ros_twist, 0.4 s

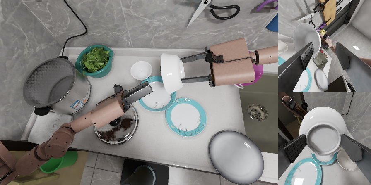R 529 -186 253, -6 94 -32, 100 6 -1, 79. L 430 -61 289, 52 -84 18, -62 -22 75, 51. Camera 244 -120 684, 38 19 -91, 15 -98 -14

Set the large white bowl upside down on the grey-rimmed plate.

right_twist: {linear: {x: -0.028, y: 0.018, z: -0.005}, angular: {x: -0.32, y: 0.02, z: 0.10}}
right_gripper: {position: 0.069}
left_twist: {linear: {x: -0.001, y: 0.001, z: 0.001}, angular: {x: 0.00, y: -0.01, z: 0.00}}
left_gripper: {position: 0.050}
